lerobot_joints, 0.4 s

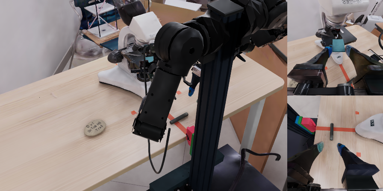R joints 24 52 -73 78 6 37 16, 171 -92 71, -4 71 -70, 100 5 0, 40. L joints 9 -30 40 114 -17 20 12, 284 25 214, 86 -41 -29, -43 -90 1, 37. Camera -564 646 953, 63 -43 -65, -57 -82 0
{"right_j1.pos": 24.0, "right_j2.pos": 52.4, "right_j3.pos": -72.7, "right_j4.pos": 77.7, "right_j5.pos": 5.7, "right_j6.pos": 37.0, "right_j7.pos": 16.0, "right_grip.pos": 43, "left_j1.pos": 9.2, "left_j2.pos": -30.1, "left_j3.pos": 40.1, "left_j4.pos": 113.9, "left_j5.pos": -16.5, "left_j6.pos": 20.3, "left_j7.pos": 12.3, "left_grip.pos": 40}

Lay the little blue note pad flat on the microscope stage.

{"right_j1.pos": 24.0, "right_j2.pos": 52.4, "right_j3.pos": -72.7, "right_j4.pos": 77.7, "right_j5.pos": 5.7, "right_j6.pos": 37.0, "right_j7.pos": 16.0, "right_grip.pos": 43, "left_j1.pos": 7.3, "left_j2.pos": -26.5, "left_j3.pos": 42.5, "left_j4.pos": 112.1, "left_j5.pos": -13.6, "left_j6.pos": 21.9, "left_j7.pos": 13.8, "left_grip.pos": 0}
